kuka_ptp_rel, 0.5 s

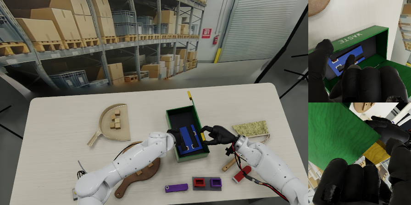R joints -34 -21 4 -85 17 -42 -9, 470 -197 257, -14 98 -13, -99 -14 0, 38, tips 8 -111 206, 13 -161 199, -3 -123 128, 10 -123 116, 29 -121 107. L joints 32 -72 -16 -82 67 -31 -37, 507 -46 157, 10 23 -97, 57 -81 -14, 42, tips -12 118 223, -8 167 206, -14 122 126, 0 125 114, 14 123 106. Camera 61 51 1369, 49 -2 -87, -7 -100 -1

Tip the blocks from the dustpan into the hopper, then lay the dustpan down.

R: GRIP(0.0)
L: PTP_REL {A1 10.57, A2 15.75, A3 -5.65, A4 -11.82, A5 3.69, A6 15.90, A7 11.47}
L: GRIP(45.2)
